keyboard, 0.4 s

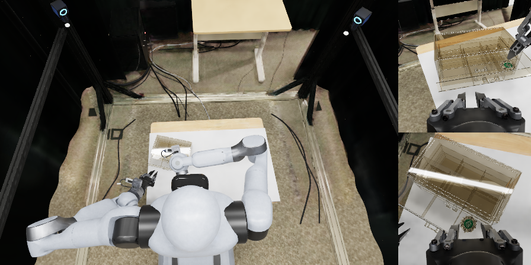R -121 1310 483, -9 94 34, 96 -1 29, 42. L -254 1337 440, 31 61 73, 92 0 -39, 19. Camera 1429, 0 88 47, 100 0 0

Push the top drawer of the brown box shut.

R> d4 r7 s5 x1 L> d1 r1 w7
